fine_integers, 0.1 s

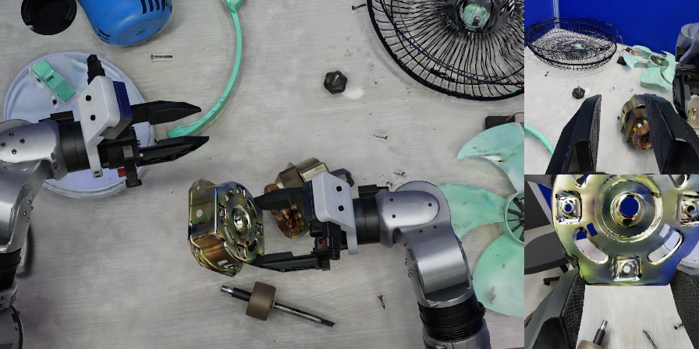R 201 -17 158, 0 99 -16, 97 -3 -23, 55. L 313 33 205, 15 -96 -22, -97 -19 17, 30. Camera 134 -21 848, 19 -2 -98, -9 -100 0
20125,-1730,15799,-14374,-11329,-9647,5493,31283,3292,20486,15789,-11190,10829,2986

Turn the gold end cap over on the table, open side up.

19586,-4079,18060,-13460,-10059,-10378,1409,28802,1335,21326,14561,-10237,10794,2996
